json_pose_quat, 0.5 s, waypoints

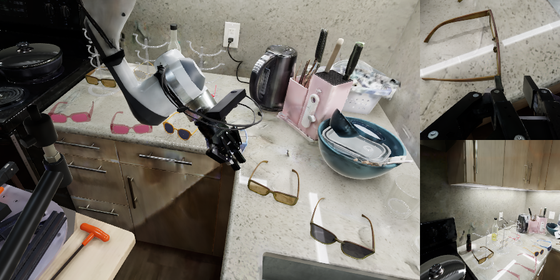R 390 -530 95, -14 -68 -72, -97 23 -4, 30. Camera -165 -603 613, 75 22 -63, 32 -95 5
{"arm": {"position": [0.390, -0.530, 0.095], "rotation": [0.285, 0.569, -0.731, 0.246], "gripper": 0.030}}

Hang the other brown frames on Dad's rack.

{"arm": {"position": [0.388, -0.579, 0.053], "rotation": [0.290, 0.574, -0.724, 0.248]}}
